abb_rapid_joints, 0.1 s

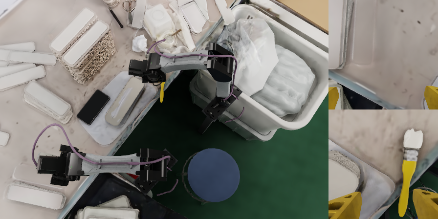R joints 36 102 75 -58 15 76, 301 -66 103, 23 -16 -96, -65 -76 -3, 53. L joints 43 82 72 -49 4 7, 267 466 204, 42 30 -86, 58 -82 0, 89. Camera -66 243 1260, 19 -19 -96, -72 -70 0
T_ROB_R: MoveAbsJ [35.9,101.6,75.3,-58.3,15.2,75.6], vmax, fine, tool0;
T_ROB_R: g_MoveTo 52.5;
T_ROB_L: MoveAbsJ [43.2,82.2,71.7,-49.0,3.9,7.0], vmax, fine, tool0;
T_ROB_L: g_MoveTo 89.5;

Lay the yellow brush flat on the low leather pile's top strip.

T_ROB_R: MoveAbsJ [32.7,99.7,65.4,-53.7,19.4,80.6], vmax, fine, tool0;
T_ROB_R: g_MoveTo 52.2;
